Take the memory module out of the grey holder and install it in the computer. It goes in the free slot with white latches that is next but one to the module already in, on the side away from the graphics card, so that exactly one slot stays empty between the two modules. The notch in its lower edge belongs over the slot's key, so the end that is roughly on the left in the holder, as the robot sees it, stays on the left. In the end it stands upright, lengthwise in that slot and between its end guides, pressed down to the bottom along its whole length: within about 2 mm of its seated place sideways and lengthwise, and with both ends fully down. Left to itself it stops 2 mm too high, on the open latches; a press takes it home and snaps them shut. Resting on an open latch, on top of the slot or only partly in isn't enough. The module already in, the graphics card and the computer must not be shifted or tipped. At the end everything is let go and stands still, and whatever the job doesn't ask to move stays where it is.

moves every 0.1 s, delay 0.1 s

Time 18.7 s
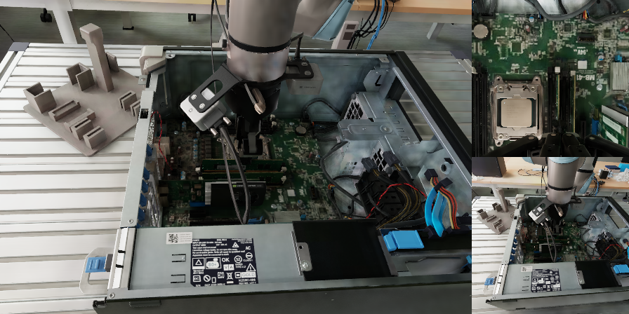C549 R509607341500600497507497400001

R500496499
R499497498
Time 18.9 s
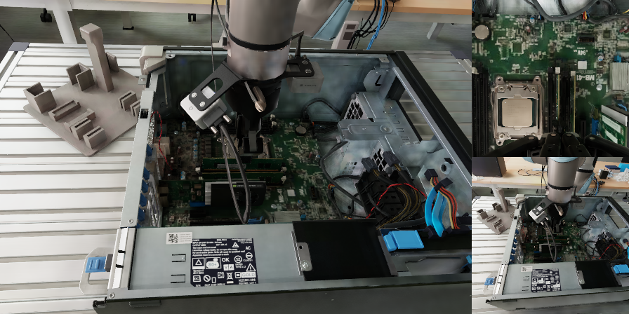C549 R509606341500600497507497400001

R499496498499500498499
R500494498499500497499
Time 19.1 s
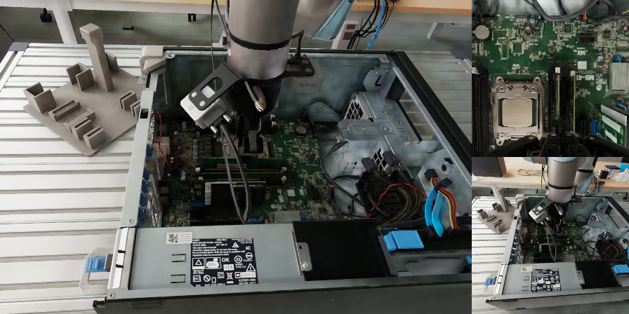C549 R509606341500600497507497400001

R500493499
R500493499
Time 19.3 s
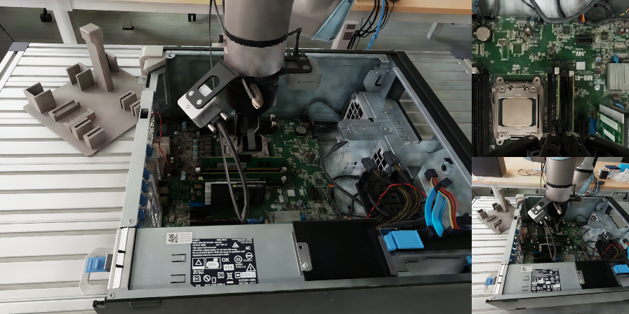C549 R509605341503600497507496400001

R499495499
R499497499
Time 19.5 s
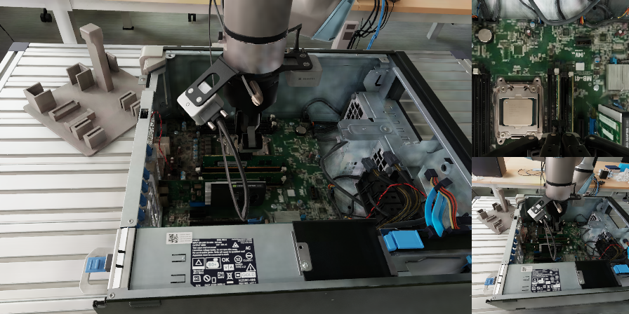C549 R509604341503600497507496400001

hold
hold
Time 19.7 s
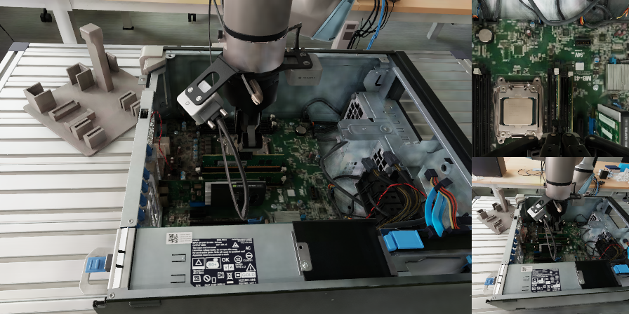C549 R509604341503600496507496400001

R500500500
R500501501
hold
R500502501
R500502501
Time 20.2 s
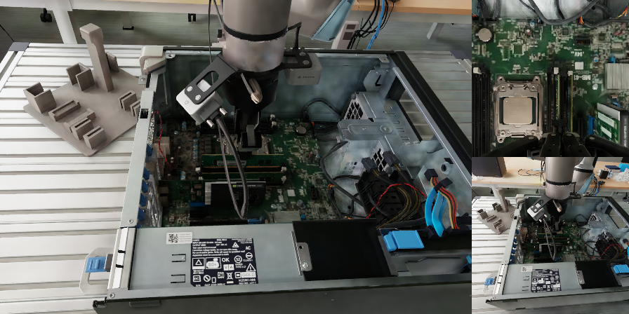C549 R509604341503600496507496400001

R500502501
R500502501
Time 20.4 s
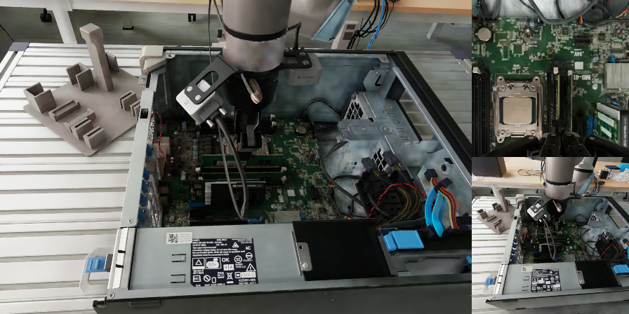C549 R509604341503600496507496400001

R500502500
hold
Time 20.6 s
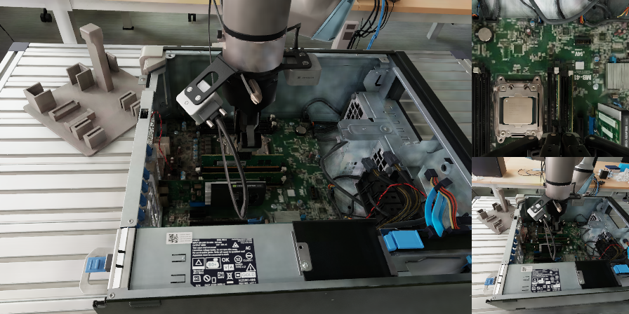C549 R509604341503600496507496400001

hold
hold
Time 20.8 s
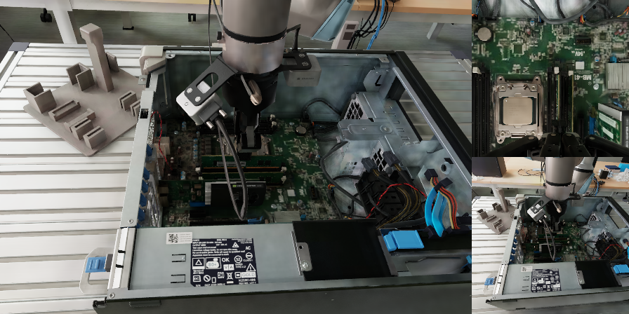C549 R509604341503600496507496400001

hold
hold
R501500500
R501501500
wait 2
R500501500
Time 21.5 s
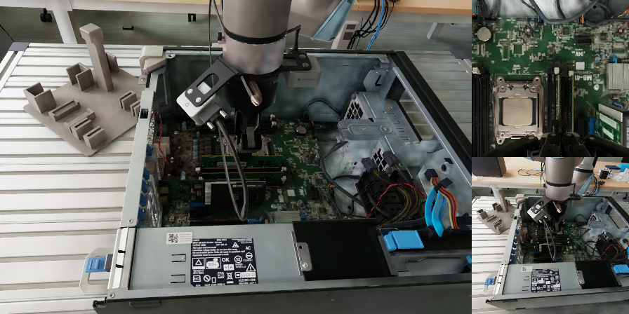C549 R509605341503600496507496400001

hold
hold
R500501500
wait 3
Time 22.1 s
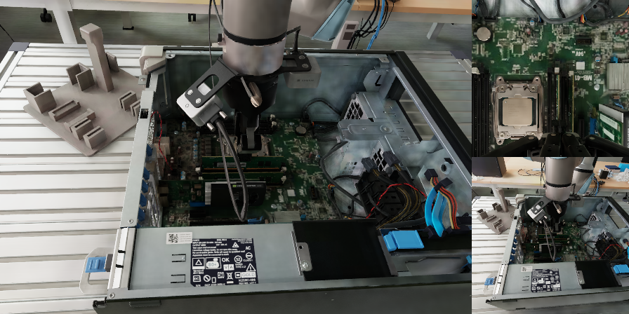C549 R509605341503600496507496400001

hold
hold
R500500501
R500501501
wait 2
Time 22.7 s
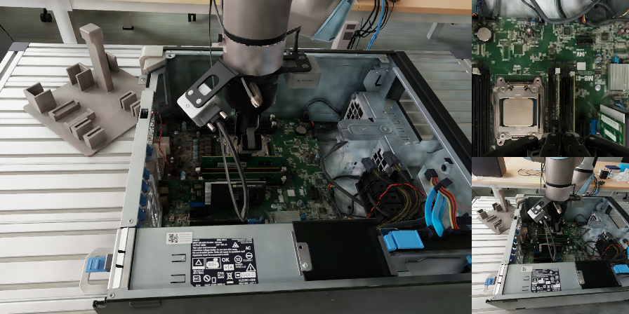C549 R509605341503600496507496400001

R500501500
hold
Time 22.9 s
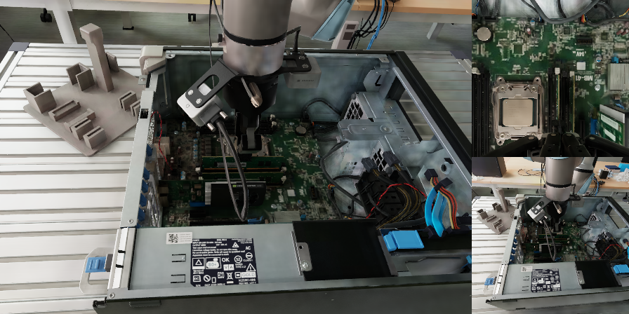C549 R509605341503600496507496400001

R500502500
hold
hold
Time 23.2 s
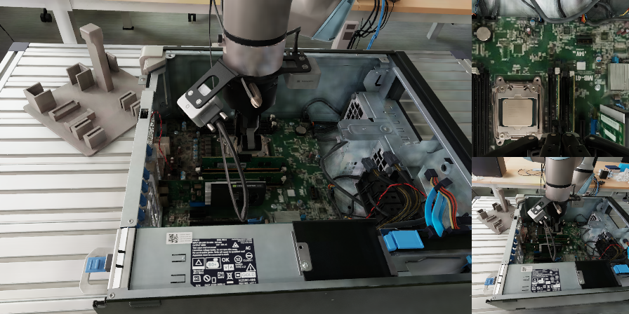C549 R509606341503600496507496400001

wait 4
R500501500
R500502500
R500502500
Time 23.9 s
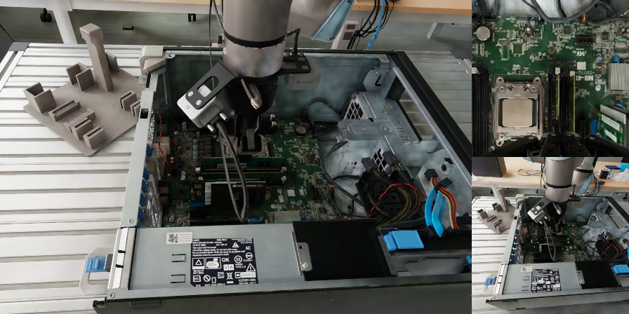C549 R509606341503600496507496400001

R500502500
R500502500
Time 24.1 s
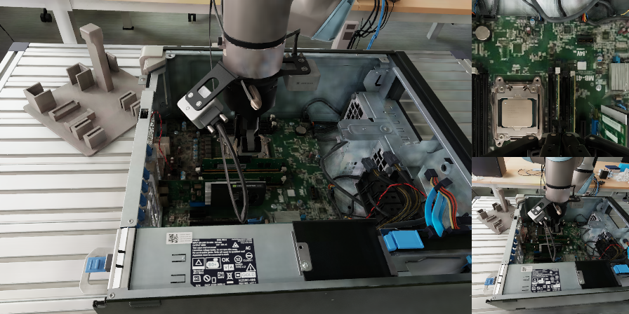C549 R509606341503600496507496400001

R500502500
hold
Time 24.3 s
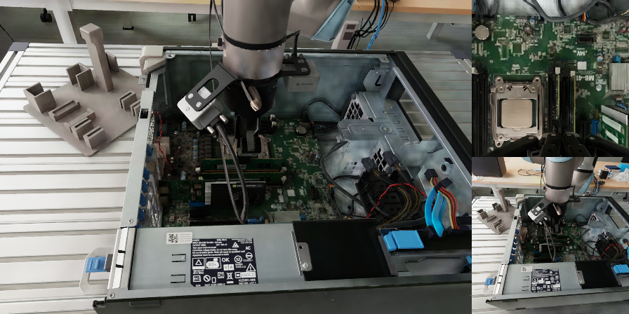C549 R509607341503600496507496400001

hold
hold
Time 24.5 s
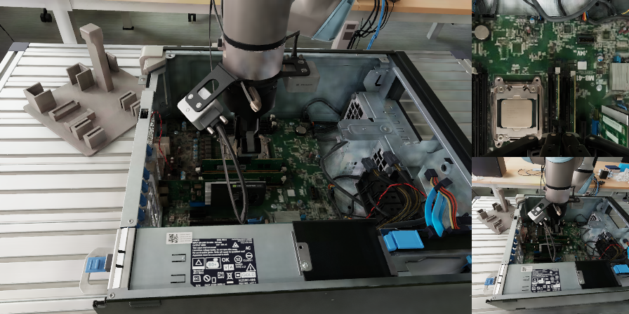C549 R509607341503600496507496400001

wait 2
R500501500
R500502500
R500503500
R500502500
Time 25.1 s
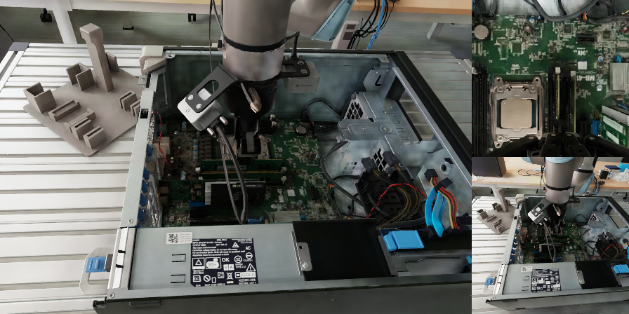C549 R509607341503600496507496400001

R500502500
R500502500
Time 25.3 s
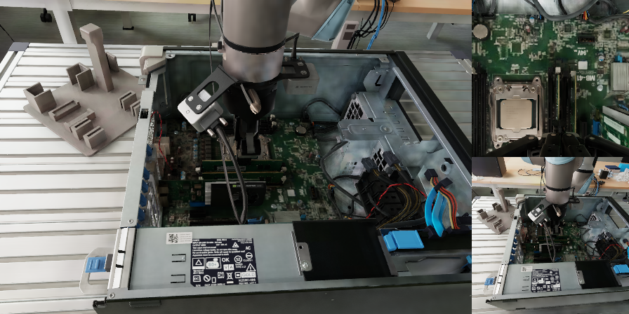C549 R509608341503600496507496400001

R500502500
R500502500
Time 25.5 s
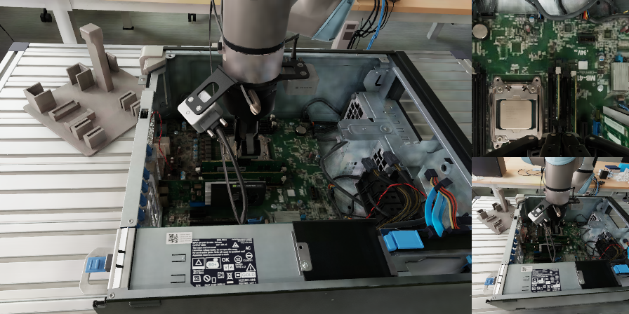C549 R509608341503600496507496400001

R500502500
R500503500
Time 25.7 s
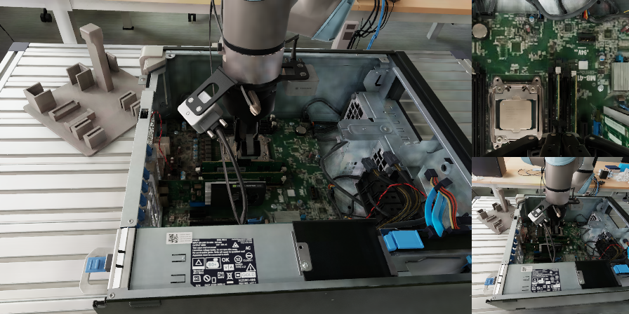C549 R509608341503600496507496400001

R500503500
hold
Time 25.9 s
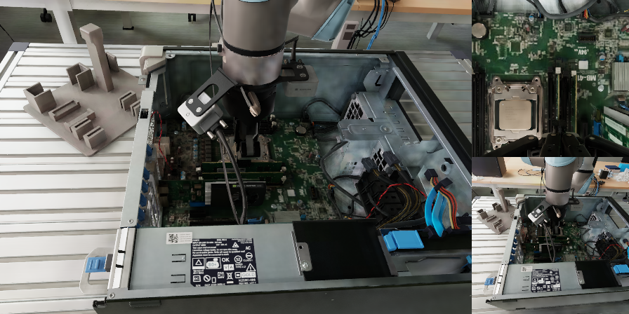C549 R509609341503600496507496400001

hold
hold
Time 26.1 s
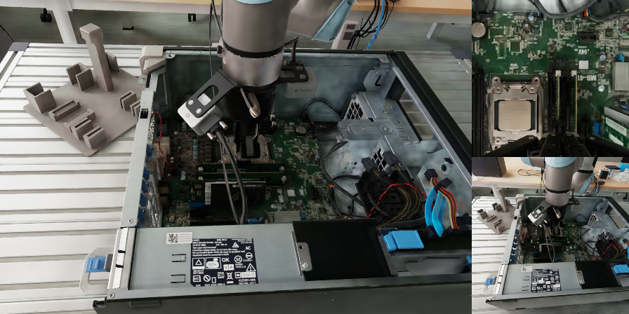C549 R509609341503600496507496400001

hold
R500500501501500500514
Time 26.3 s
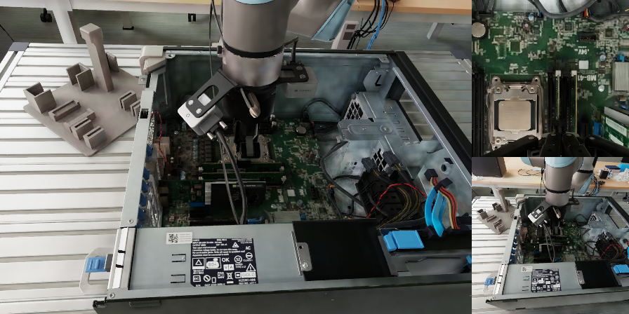C549 R509609341503600496507496400001

hold
hold
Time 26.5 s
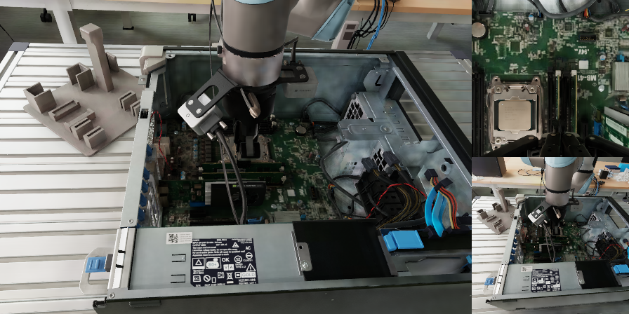C549 R509609341503600497507496400006

R500499498499500500493
R500499498499500500490
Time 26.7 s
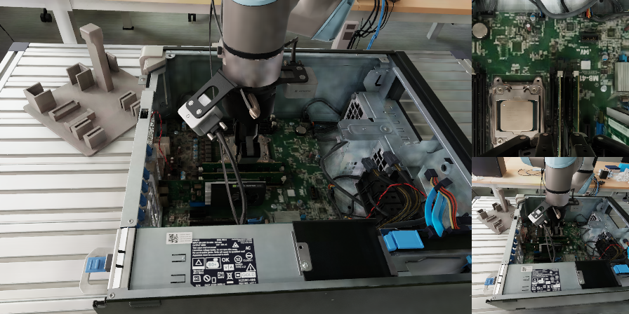C549 R509609342503600497506497400015

R500499499500500500490
hold
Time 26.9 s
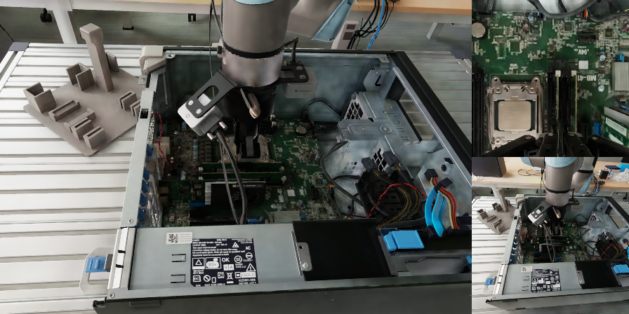C549 R509609341503600496506496400005

hold
hold
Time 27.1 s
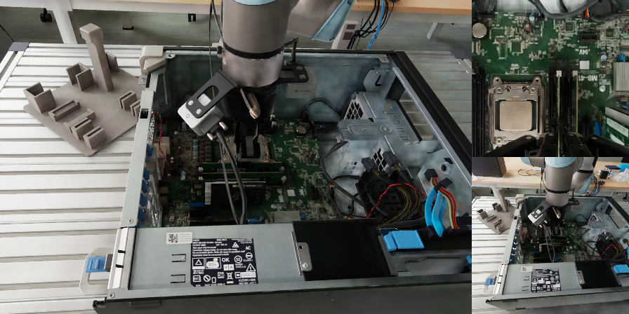C549 R509609341503600497507497400005

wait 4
R500498500
R500495500
R500491500
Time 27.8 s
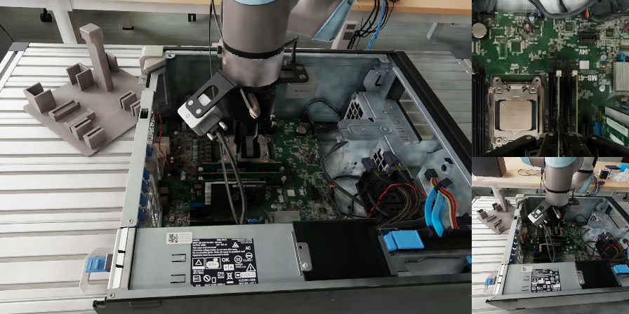C549 R509609341503600497506497400005

R500488500
R500491500
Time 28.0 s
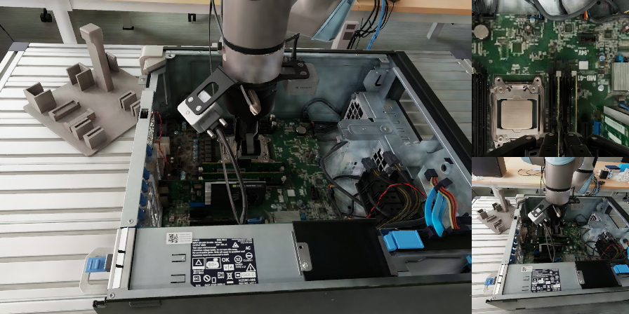C549 R509607341503600497506497400005

R500496500
hold
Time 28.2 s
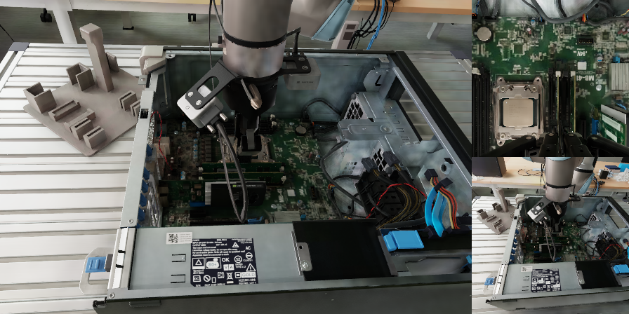C549 R509606341503600497506497400005

hold
R500495500500500500540
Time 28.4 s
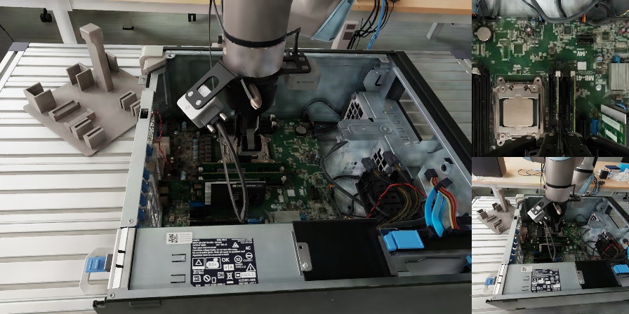C549 R509606341503600497506497400005

R500491500500500500540
R500491499500500500540
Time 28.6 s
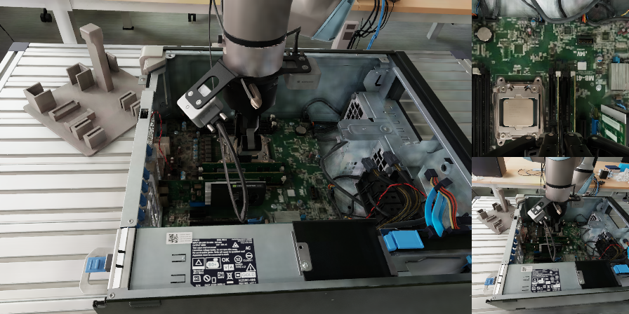C549 R509605341503600497506497400011

R500496499500500500540
R500500500500500500531
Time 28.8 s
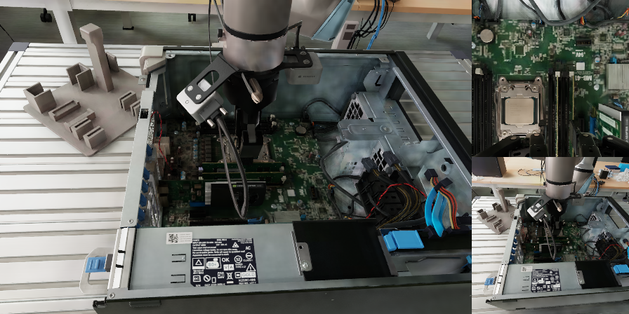C549 R509603341503600497506497400036

R500500500500500500519
R500500500500500500507
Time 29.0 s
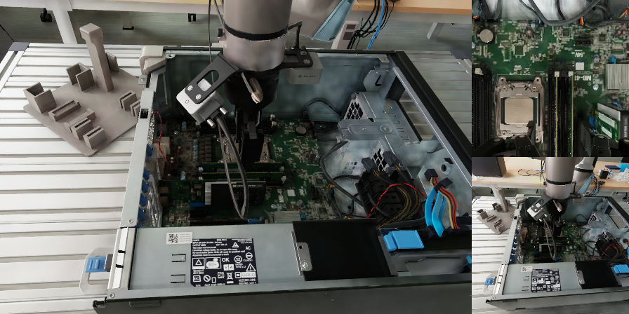C549 R509603341503600497506497400057

hold
hold
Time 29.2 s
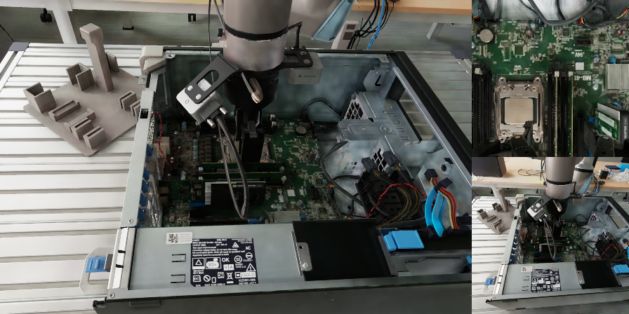C549 R509603341503600497506497400061

R499493499
R498475497
R497451495
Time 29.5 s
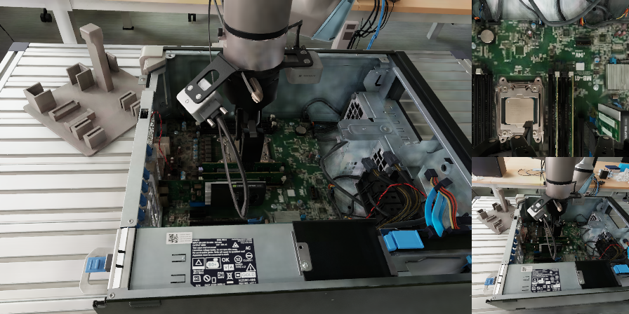C549 R509602341503600497506497400061

R497435497
R499436501
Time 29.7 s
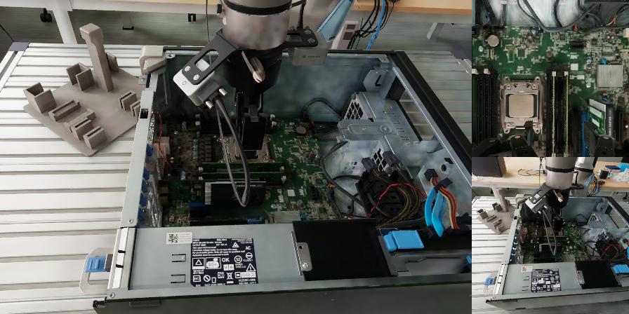C549 R509593340503600497506497400061

R500452503
R500477502
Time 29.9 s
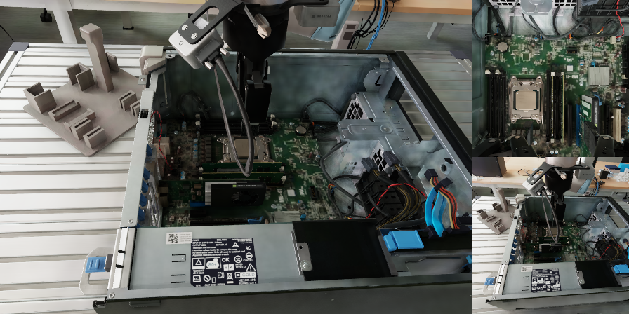C549 R508581341503600497506497400061

R500493501
hold
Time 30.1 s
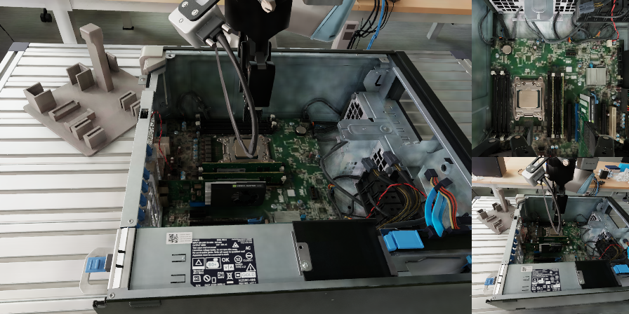C549 R508578341503600497506497400061

hold
hold
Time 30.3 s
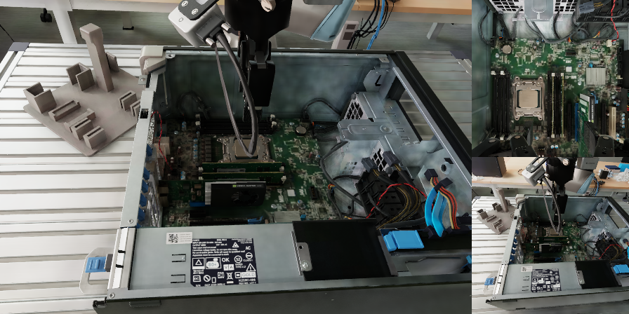C549 R508578341503600497506497400061

hold
hold
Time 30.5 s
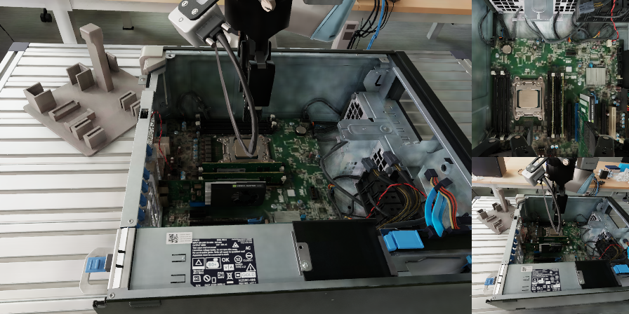C549 R508578341503600497506497400061

hold
hold
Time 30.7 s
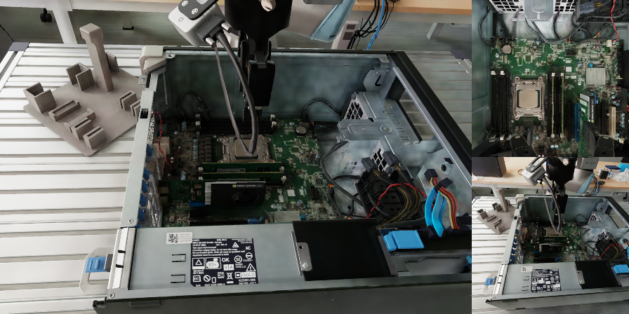C549 R508578341503600497506497400061

hold
hold
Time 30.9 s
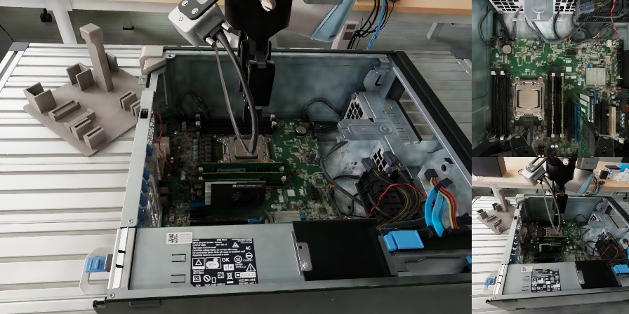C549 R508578341503600497506497400061

hold
hold
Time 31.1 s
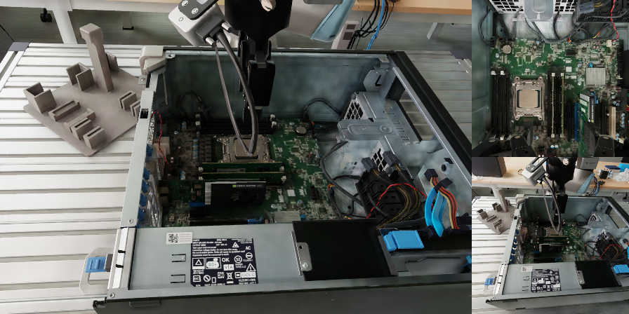C549 R508578341503600497506497400061

hold
hold
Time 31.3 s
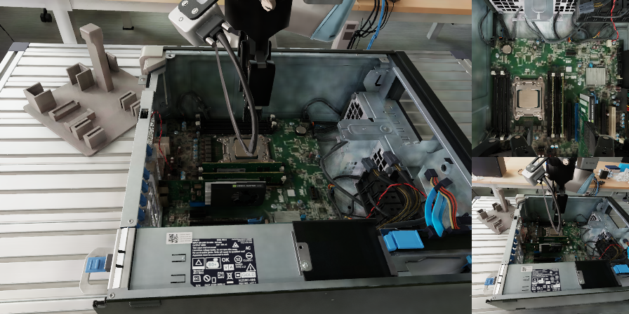C549 R508578341503600497506497400061

done
